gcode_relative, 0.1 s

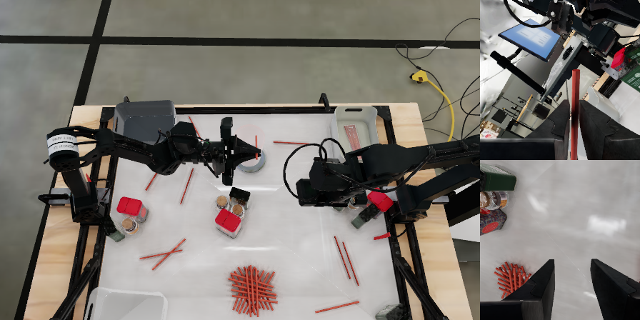R -21 -178 181, 0 34 -94, 10 -94 -34, 25. L 102 -25 223, -4 -100 3, -55 0 -84, 6. Camera -305 13 1049, 42 0 -91, 0 -100 -1

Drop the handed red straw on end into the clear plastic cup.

T1 G91 G1 X-9.2 Y-7.5 Z-6.6 A-1.4 B-0.4 C0.7 S25.6
T2 G91 G1 X4.5 Y1.1 Z-0.8 A0.0 B2.6 C-0.1 S0.0
